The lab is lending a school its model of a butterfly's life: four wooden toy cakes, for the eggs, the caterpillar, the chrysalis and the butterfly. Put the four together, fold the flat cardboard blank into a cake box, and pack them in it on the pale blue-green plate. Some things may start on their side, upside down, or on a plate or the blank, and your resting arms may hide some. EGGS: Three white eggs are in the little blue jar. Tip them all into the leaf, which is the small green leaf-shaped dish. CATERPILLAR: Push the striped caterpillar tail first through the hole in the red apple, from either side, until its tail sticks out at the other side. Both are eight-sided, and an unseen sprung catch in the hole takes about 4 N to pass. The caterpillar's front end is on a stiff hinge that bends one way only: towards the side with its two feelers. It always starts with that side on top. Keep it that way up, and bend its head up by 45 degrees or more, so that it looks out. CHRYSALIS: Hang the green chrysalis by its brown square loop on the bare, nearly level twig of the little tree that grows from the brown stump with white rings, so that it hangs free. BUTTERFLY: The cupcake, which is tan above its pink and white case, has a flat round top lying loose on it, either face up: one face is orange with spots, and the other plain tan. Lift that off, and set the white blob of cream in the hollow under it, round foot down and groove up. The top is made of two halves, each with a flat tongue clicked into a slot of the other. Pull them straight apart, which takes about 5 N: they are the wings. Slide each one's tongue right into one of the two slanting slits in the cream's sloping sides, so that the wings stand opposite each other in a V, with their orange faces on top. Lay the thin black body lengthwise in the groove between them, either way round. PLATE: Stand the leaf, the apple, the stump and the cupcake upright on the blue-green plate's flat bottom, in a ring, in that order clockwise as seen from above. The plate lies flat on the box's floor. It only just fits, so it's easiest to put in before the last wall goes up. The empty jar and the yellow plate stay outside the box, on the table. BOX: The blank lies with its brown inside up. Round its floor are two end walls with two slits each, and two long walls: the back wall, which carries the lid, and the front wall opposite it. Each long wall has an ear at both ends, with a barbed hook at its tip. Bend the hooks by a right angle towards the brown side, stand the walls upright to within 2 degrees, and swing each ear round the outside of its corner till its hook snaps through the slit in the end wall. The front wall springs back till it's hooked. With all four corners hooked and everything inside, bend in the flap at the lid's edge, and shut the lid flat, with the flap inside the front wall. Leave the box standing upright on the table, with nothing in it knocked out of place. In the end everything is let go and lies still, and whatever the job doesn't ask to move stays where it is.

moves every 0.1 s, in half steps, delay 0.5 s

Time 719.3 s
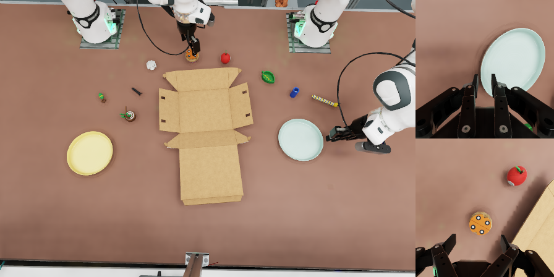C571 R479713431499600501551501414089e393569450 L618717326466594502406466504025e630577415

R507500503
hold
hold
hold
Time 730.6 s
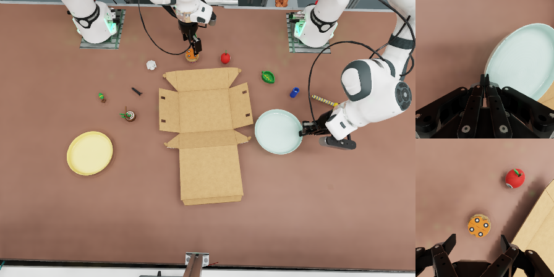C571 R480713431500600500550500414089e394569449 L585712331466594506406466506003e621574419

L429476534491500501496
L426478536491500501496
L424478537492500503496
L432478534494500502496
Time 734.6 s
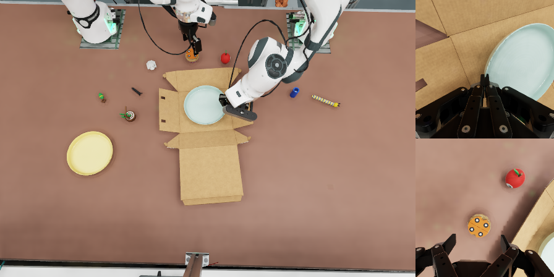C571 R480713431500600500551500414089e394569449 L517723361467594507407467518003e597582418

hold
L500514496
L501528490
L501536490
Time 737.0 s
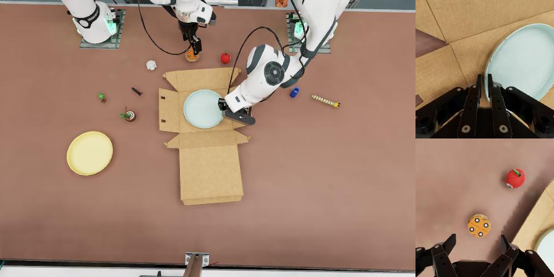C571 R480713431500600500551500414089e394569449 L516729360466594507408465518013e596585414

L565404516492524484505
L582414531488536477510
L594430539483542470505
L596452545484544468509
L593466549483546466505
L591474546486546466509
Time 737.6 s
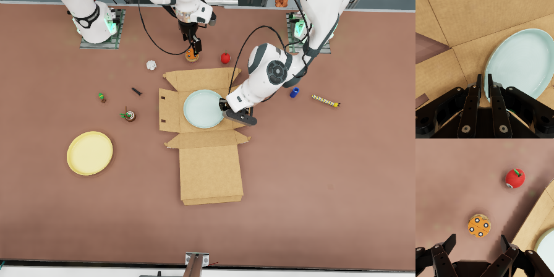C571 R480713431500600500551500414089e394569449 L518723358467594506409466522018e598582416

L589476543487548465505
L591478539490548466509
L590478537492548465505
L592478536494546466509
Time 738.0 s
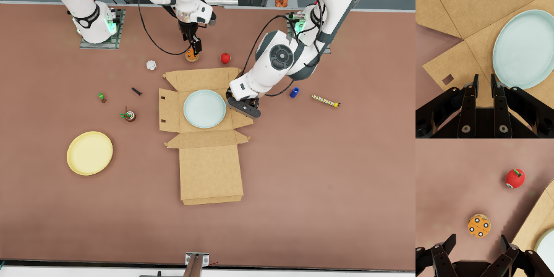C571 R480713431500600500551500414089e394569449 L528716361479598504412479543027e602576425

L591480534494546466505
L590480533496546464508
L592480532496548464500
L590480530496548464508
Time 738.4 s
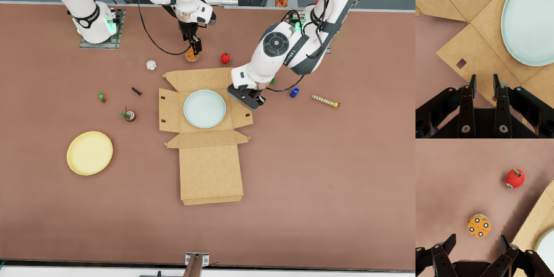C571 R480713431500600500551500414089e394569449 L537715366494600503424494564036e603572430

L590480530496548464500
L591480527496546464507
L591480527496546464500
L592480524496546464506
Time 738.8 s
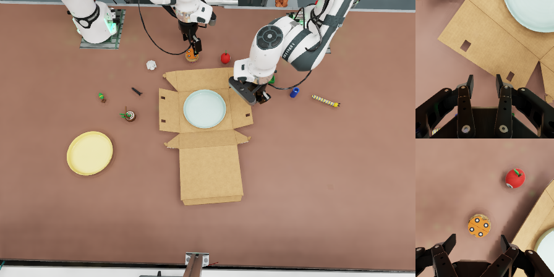C571 R480713431500600500551500414089e394569449 L547715371509600502441504581044e605571433

L592480524498546463500
L591482523498546463505
L590482521501546464500
L588482522501546464500
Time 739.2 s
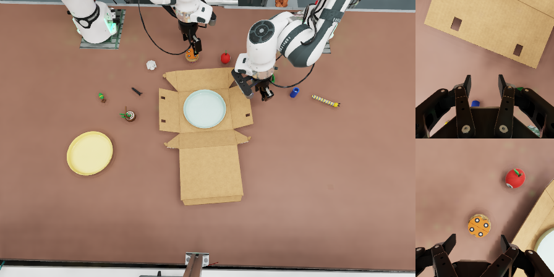C571 R480713431500600500551500414089e394569449 L558715376526597499466510594052e605570435

L587482520502544463500
L567480512499532472500
L560480509498530475500
L557480504498528475500
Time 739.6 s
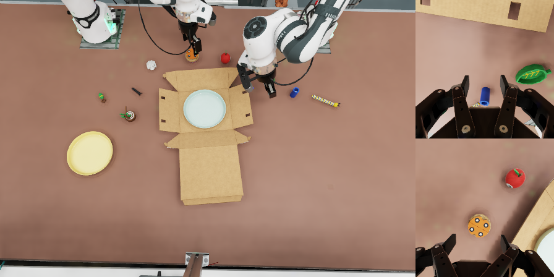C571 R480713431500600500551500414089e394569449 L568716380540591494490510599057e605569437

L557480504498528475500
L546478501497522481500
L542480499495520482500
L538480497495518484500
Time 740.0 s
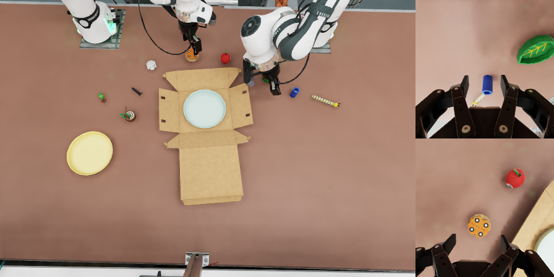C571 R480713431500600500550500414089e394569449 L575718383549587491506506600057e605569438

L539480494495518484500
L537482495495516484500
L537482495495516482500
L537482495495516482500
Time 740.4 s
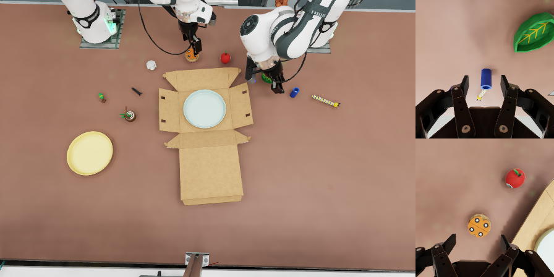C571 R480713431500600500550500414089e394569449 L580718385555583488518502598057e604569438

L531482492493514485500
L524484489494510490500
L519484488492508491500
L516484485493506493500
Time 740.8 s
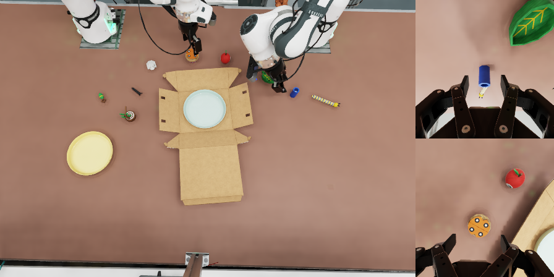C571 R480713431500600500550500414089e394569449 L583718387558581487523499597057e604569438

L516484485491506494500
L516484485491506494500
L514484489491504494500
L510488494493500497500
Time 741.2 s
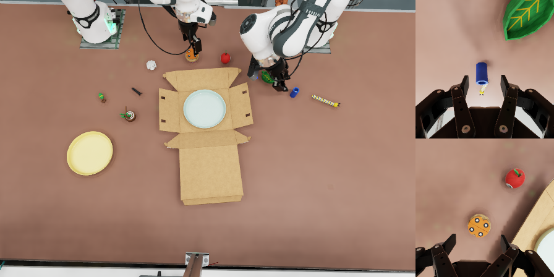C571 R480713431500600500550500414089e394569449 L585718387560579486527497596057e604569438

L507490496494498499500
L503492498
L503492498
L502494499
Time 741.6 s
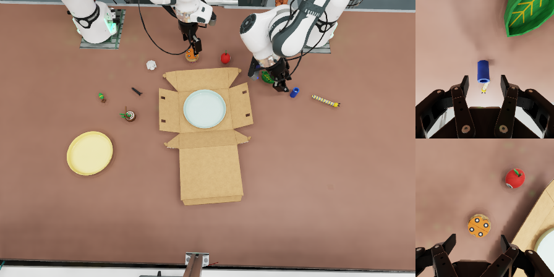C571 R480713431500600500550500414089e394569449 L586717386561577483530497595057e604569438

L501496502
hold
hold
hold
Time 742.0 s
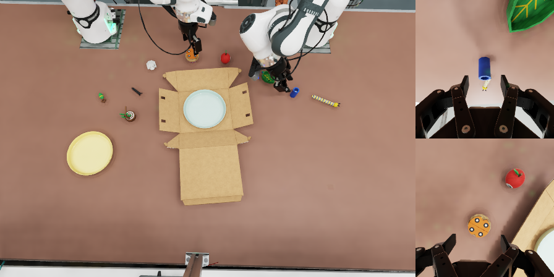C571 R480713431500600500550500414089e394569449 L587717385562576482529499596057e604569439

hold
hold
R501524502 L514520496
R503548505 L528538492
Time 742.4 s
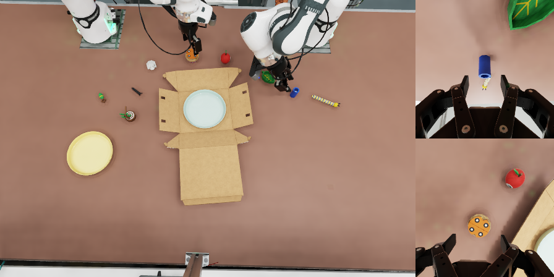C571 R480713431500600500550500414089e394569449 L587716386562576481529500596057e604568440

R504570507500498500500 L539556487
R508586505 L542572487
R509584503 L536574489
R510576501 L530572491
R512550500 L516558492
R512528497 L504542495
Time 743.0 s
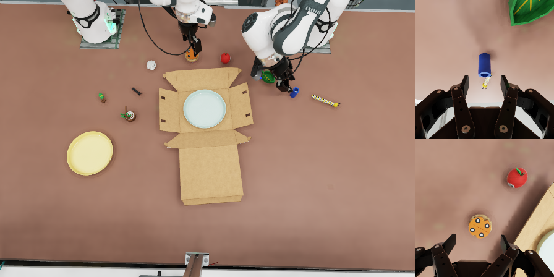C571 R480716432499600500551501414089e396570447 L591717385563575480530501595057e604569439

R511510495 L497530495
R508502495 L491524494
R507500496495500496500 L491522494502500503460
R505502497 L491522494502500503460
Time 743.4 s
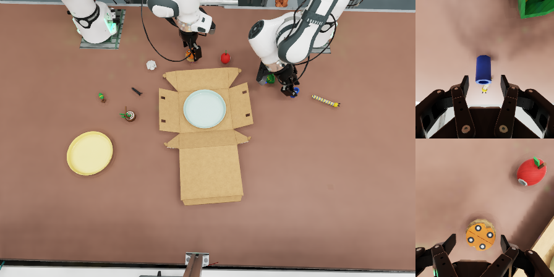C571 R479727433498600502552502415089e401575443 L597724383563575480530500596057e603570435

L494522494502500503460
L497518495501498502473
L497514495501498502486
R497504502 L496514498501500502487
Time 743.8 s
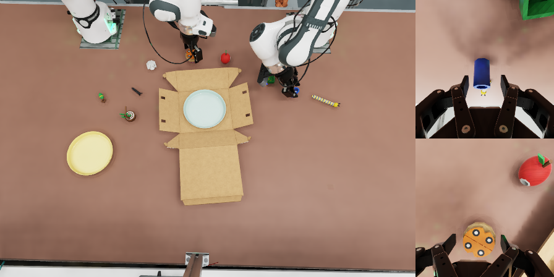C571 R480728433499600502552502415089e403576441 L597725383563576480530500596056e603571433

R496502500 L494514499501500502487
R496502500 L496514500
L496514500
L496514500
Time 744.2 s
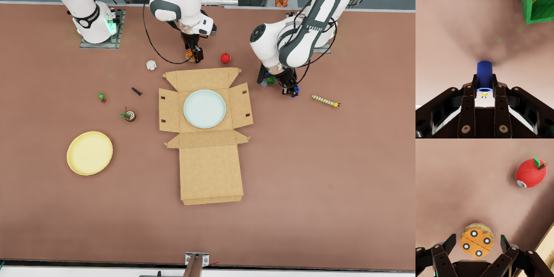C571 R481728432500600500552500414089e403576441 L597726383562576481529500596026e603571433

L496514500
R499498498500500500461 L496514500
R499498498500500500461 L496514500
R499498498500500500461 L496514500
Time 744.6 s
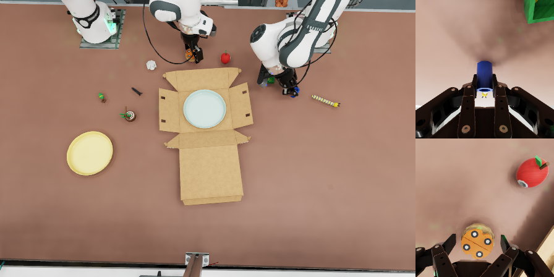C571 R481729432500600500552500414089e403576441 L597726383562576481529500596026e603571433

R499498498500500500475 L496514500
R499498498500500500487 L496514500
R499498498500500500487 L496514500
R499498498500500500487 L496514500
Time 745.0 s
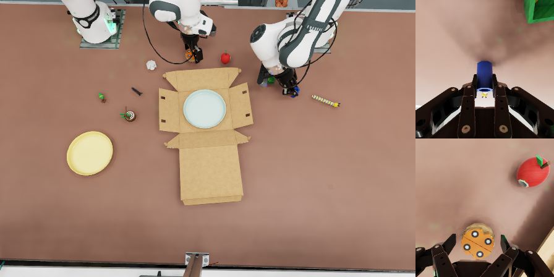C571 R481729433500600500552500414069e403576441 L597726383562576481530500596026e603571433

L496514500
L496514500
L496514500
L496514500
L496514500
L496514500
L496514500
L496514500
R501466502 L496478500
R501436502 L496442500
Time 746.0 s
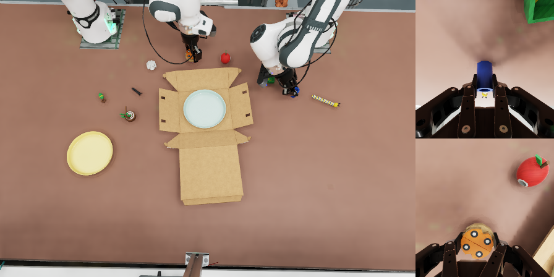C571 R481729432500600500552500414063e402576441 L597726383562576481530500596026e603571433

R504400483 L474418519513504509490
R501374464 L456394543524508515490
R503392438499502503490 L449402557529512519490
R510420422 L452418562527514520490
R516452421 L463444569528514518490
R522480424507502503490 L466466577531514518490
R527494421508504502490 L462478577532514520490
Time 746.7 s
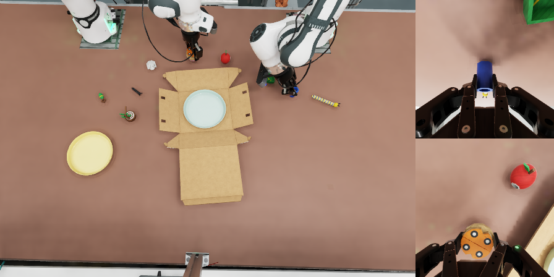C571 R482717428501600499551499414063e398572444 L591721384557581486530496595026e606569437

R534502419508504502490 L456480576531516523490
R537508417510502501490 L453480575530516524490
R539510413508502502490 L450476575530516524490
R538510411508502502490 L450474575530516524490
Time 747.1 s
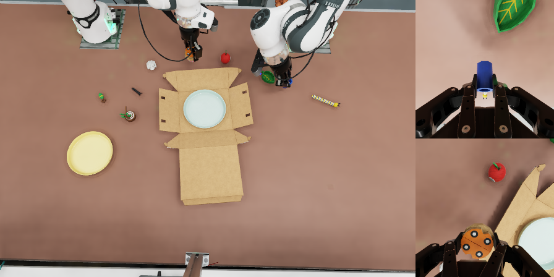C571 R482708415501600496550496414063e393570445 L583715391549587494536486592026e610566445

R539508409507502503490 L449474576531516525490
R538508407507500503490 L448474574529516527490
R538508407507500503490 L447474572529516527490
R535522411 L456480561532514527490
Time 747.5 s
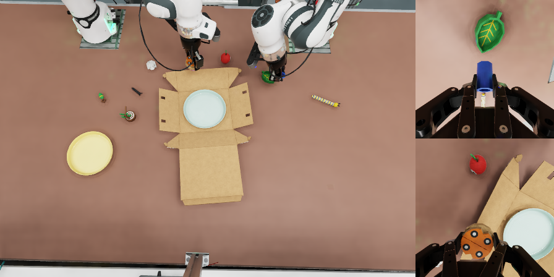C571 R484707403501600497548497412063e394572441 L576715398541591504542478588026e611565447

R532534420 L466484550531512525490
R529542431504498502490 L473488539530510524490
R526538455 L482488528522506519490
R522542474 L486494523524504518490
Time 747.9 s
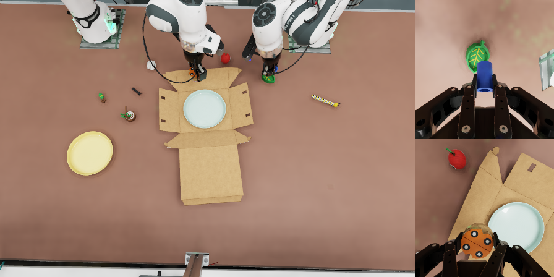C571 R487707389501600498546498411063e397576434 L569715406532594515549470582026e611565448

R516540488 L488498522525504517490
R515540493 L490500521528504518490
R513536494 L490502518527504516490
R515534493 L487500518524504515490
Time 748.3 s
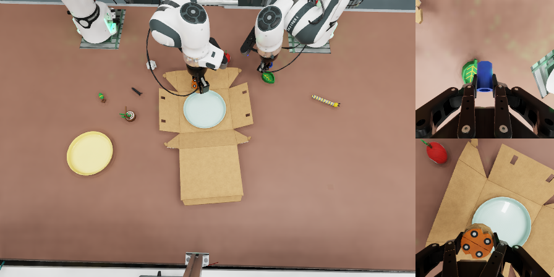C571 R490711378501600499545498411063e399581427 L565715411523594526555465576026e611565448

R517528494 L486496519519504511490
R517522494 L485496521526504514490
R518516495 L484496522531504518490
R518514495 L485500521536504522490
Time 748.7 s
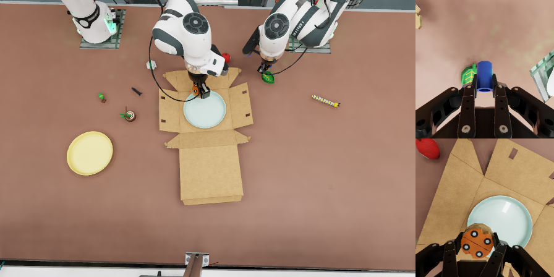C571 R490715377500600500545500411063e401584425 L565717411517592534557462573026e610565445

R516512495 L486500516531502518490
R514512496 L485496514523502514490
R511510498 L482490516516502511490
R506506498 L479484518512504511490
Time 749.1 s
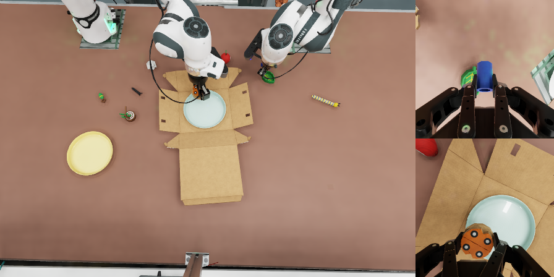C571 R490717377500600500545500411063e402585424 L565719412513590542560459569026e609567441

L478480521511504510490
L481478522509504511490
R496496500 L485480517507502507490
R494496502 L490486514503502505490
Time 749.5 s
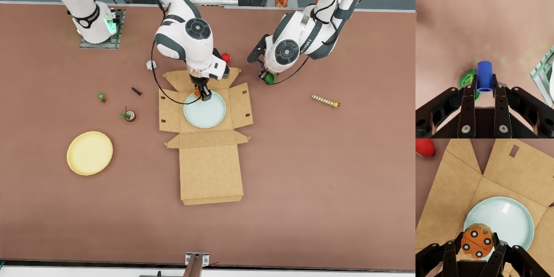C571 R492718377500600500546500411063e403587423 L566721411510587549560456566026e607568437

R495496503 L495488508
R495496503 L499492506
R495496503 L501492502
R495496503 L504494500
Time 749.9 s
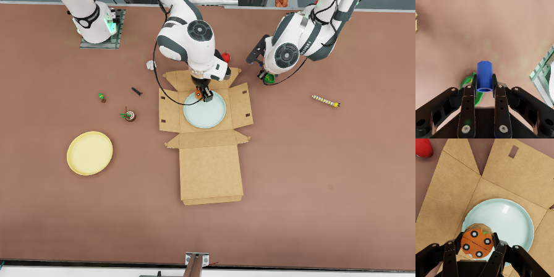C571 R492719376500600500546500411063e404587423 L564720413508585552562455564026e607569436

R495496503 L506496501
R495496503 L506498501
R495496503 L507502503
R497496502 L505502504
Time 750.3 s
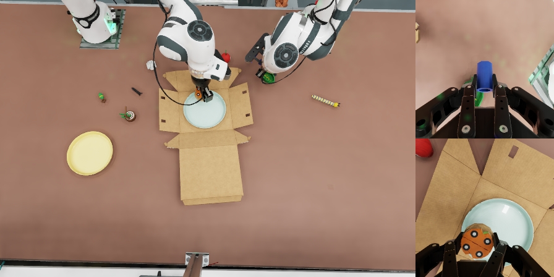C571 R492719376500600500546500411063e404587423 L562719414507585553563455563026e607568437

R497496502 L505504504
R497496502 L504502502
R497498502
R497500502
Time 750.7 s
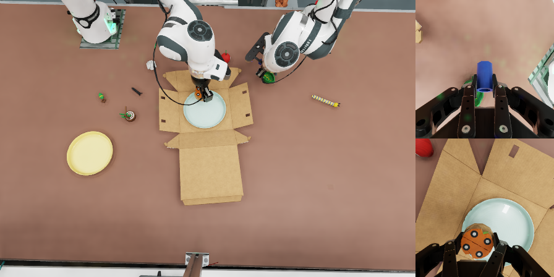C571 R492719376500600500546500411063e404587423 L562718414507585552563456563026e607568438

R498502504
hold
hold
hold
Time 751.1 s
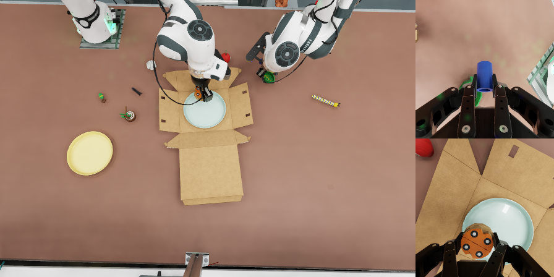C571 R492718376500600500546500411063e404587423 L563718414507585553563455563026e607568438

hold
hold
hold
hold
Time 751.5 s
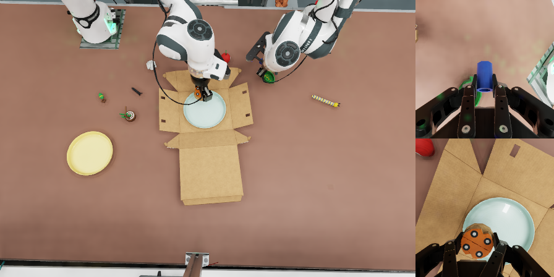C571 R492718377500600500546500411063e403587423 L563718414507585553563455563026e608568438

hold
R504520495
R506540494
R507554493
R508566490
R510556489
